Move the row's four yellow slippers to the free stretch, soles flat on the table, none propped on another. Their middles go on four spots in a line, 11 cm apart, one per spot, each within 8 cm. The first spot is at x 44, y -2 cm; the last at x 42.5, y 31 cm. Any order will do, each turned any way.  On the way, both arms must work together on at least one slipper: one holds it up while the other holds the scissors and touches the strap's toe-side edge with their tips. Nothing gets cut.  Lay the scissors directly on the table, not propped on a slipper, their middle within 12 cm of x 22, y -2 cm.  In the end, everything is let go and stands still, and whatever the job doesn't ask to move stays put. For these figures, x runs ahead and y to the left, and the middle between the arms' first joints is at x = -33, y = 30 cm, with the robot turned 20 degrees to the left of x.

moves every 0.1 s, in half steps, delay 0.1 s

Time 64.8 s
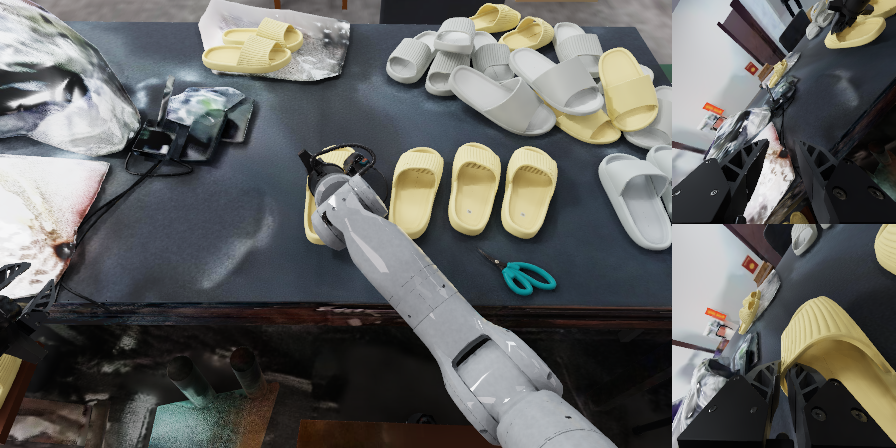C554 R491669409479549584559575471006e552642291 L395638329505541591563569465030e414647201

R538504526500510498495e493496503
R533504521502510500495e492498501
R529510521500510502495
R535514522500510500495
R520504515
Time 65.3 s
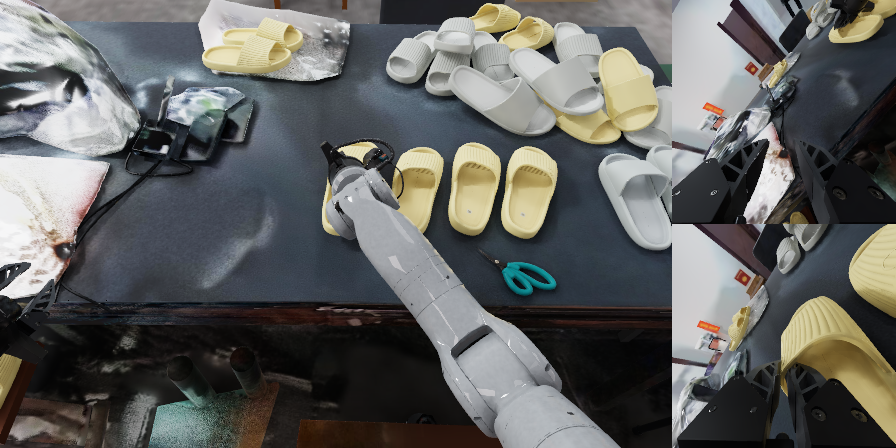C554 R502671416488549586556575465006e551640292 L395638329505541591563569465030e414647201

R511512508
R507518505
R508520503
R504516503500502500495
R502516502
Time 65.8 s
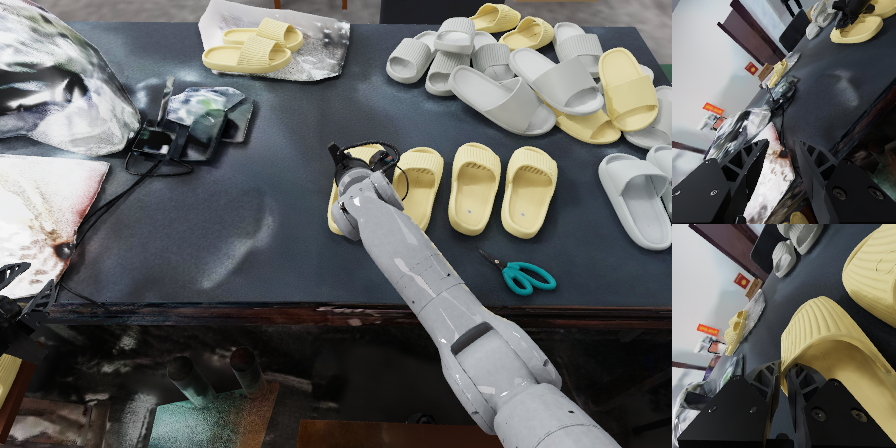C554 R505674418489549587556575465006e551639293 L395638329505541591563569465030e414647201

R502514502
R504512503500502500495
R502512502
R498506502500502500525
R498500500500502500525
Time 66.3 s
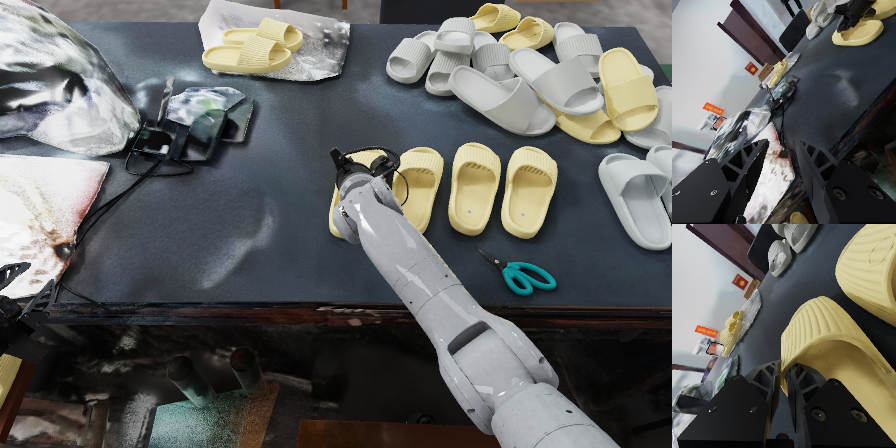C554 R506678418490549587555575464009e550639293 L395638329505541591563569465030e414647201

R498498500500500500518
hold
hold
hold
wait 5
R503488478 L500500500500500500540
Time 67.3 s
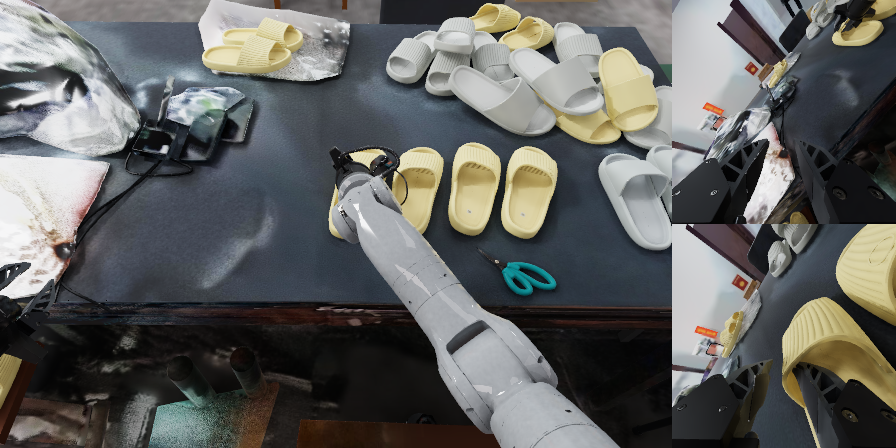C554 R505677419490549587555575464030e550640292 L395638329505541591563569465030e414647202

R504476458 L500500500500500500540
R508468449 L500500500500500500535
R511462445 L500500500500500500516
R510450451 L500500500500500500506
R509444457
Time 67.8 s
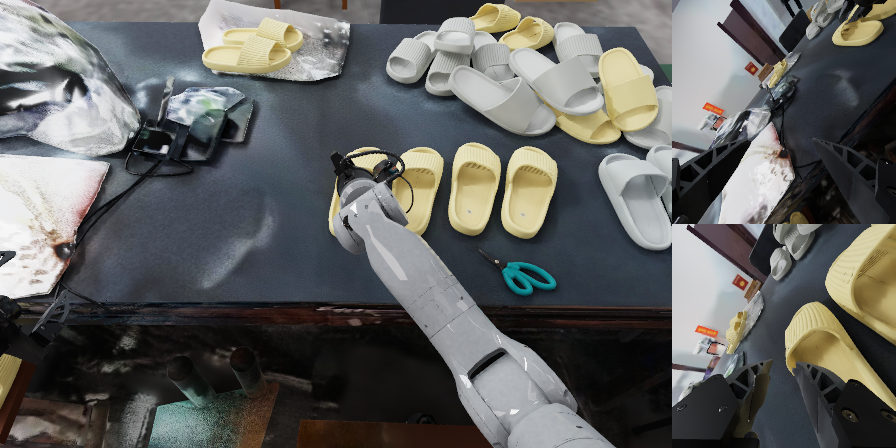C554 R506670407490549586555575463030e557646287 L395638329505541591563569465077e414647202

R504460472
R505456483
R507446483
R504438486
R502450490
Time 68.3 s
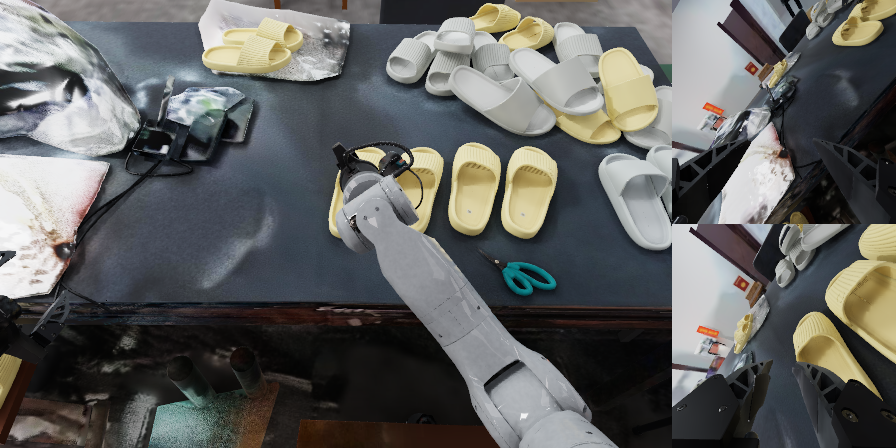C554 R507657401491549586555575463030e561648285 L395638329505541591563569465078e414647202

R501472496e494500499
R502478498500500500540e492500501
R501478496500500500540
R499474496500500500535
R500476498500500500516
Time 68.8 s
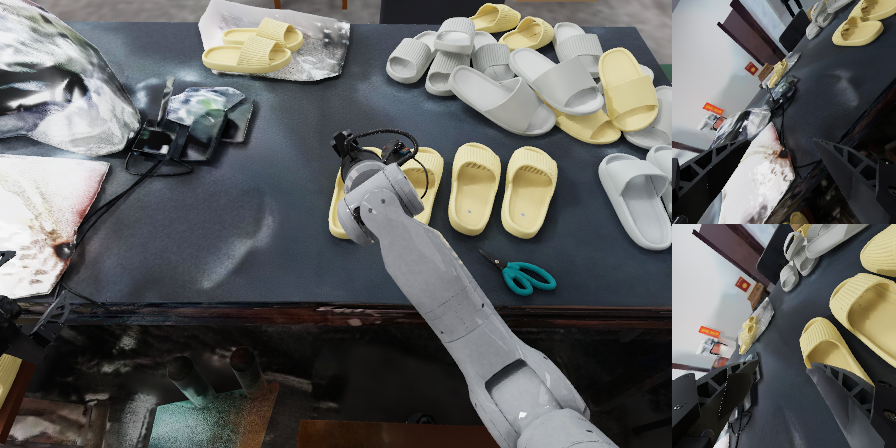C554 R508650399491549587555575463068e560647286 L395638329505541591563569465078e414647202

R500480500500500500506
R498484498
R498486498
R498486498
R498486498
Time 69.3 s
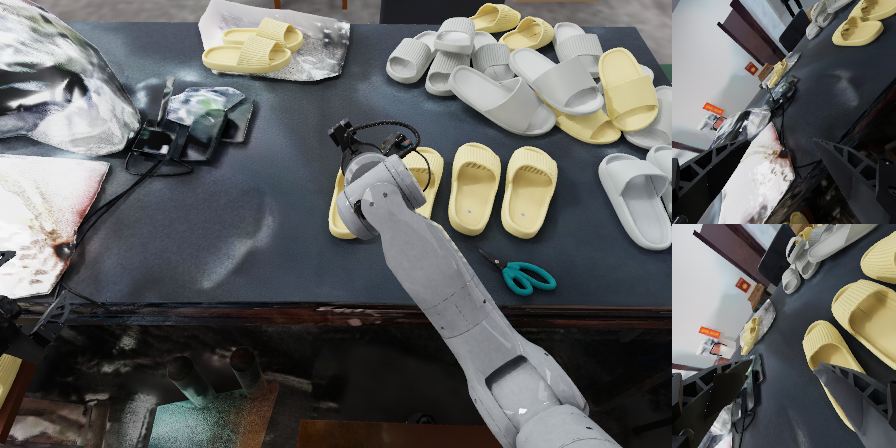C554 R508646399491549587556575463078e560646287 L395638329505541591563569465078e414647202

R498490500
R500496500
hold
hold
hold
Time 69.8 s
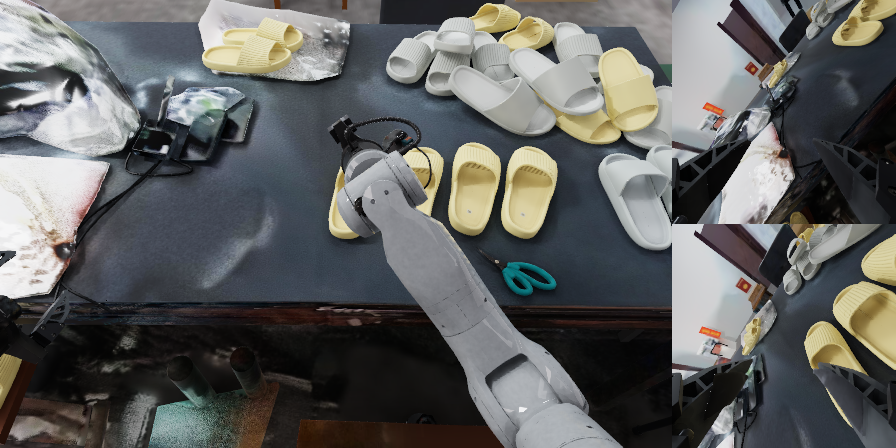C554 R508644399491549587556575464078e560646288 L395638329505541591563569465078e414647202

hold
hold
hold
hold
hold
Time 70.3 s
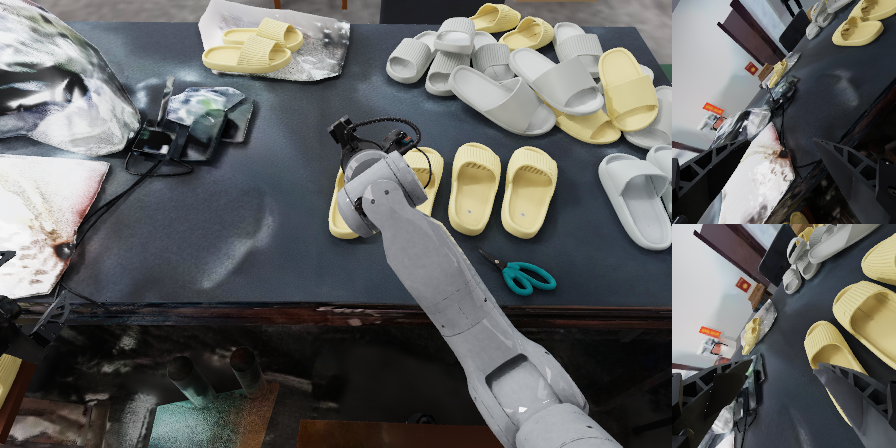C554 R507644398491549587555575463078e560646288 L395638329505541591563569465078e414647202

hold
hold
hold
hold
hold
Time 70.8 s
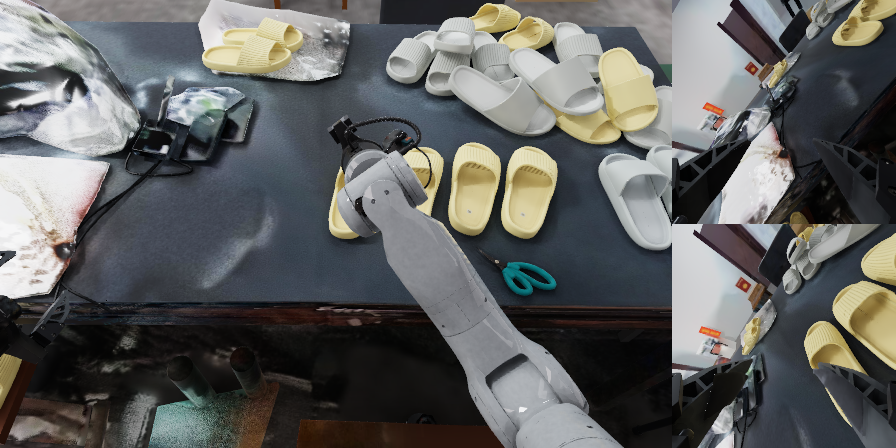C554 R508644398491549587555575463078e560646288 L395638329505541591563569465078e414647202

done
